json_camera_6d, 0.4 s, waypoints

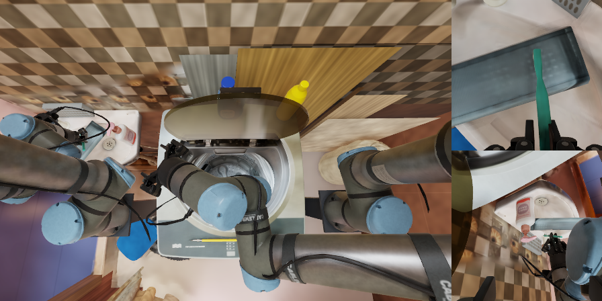R -207 28 516, -68 -21 70, -49 84 -23, 88. L -649 -39 812, -18 8 98, 76 -62 19, 16. Camera 761, 1 -24 -97
{"right": {"position": [-0.207, 0.028, 0.516], "rotation": [0.541, 0.503, 0.675, -0.494, 0.839, -0.229], "gripper": 0.088}, "left": {"position": [-0.649, -0.039, 0.812], "rotation": [-0.627, -0.777, -0.055, 0.757, -0.624, 0.193], "gripper": 0.016}}

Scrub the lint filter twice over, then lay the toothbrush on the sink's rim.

{"right": {"position": [-0.207, 0.028, 0.516], "rotation": [0.541, 0.503, 0.674, -0.494, 0.839, -0.229], "gripper": 0.088}, "left": {"position": [-0.654, -0.041, 0.839], "rotation": [-0.521, -0.851, -0.063, 0.841, -0.525, 0.129], "gripper": 0.000}}
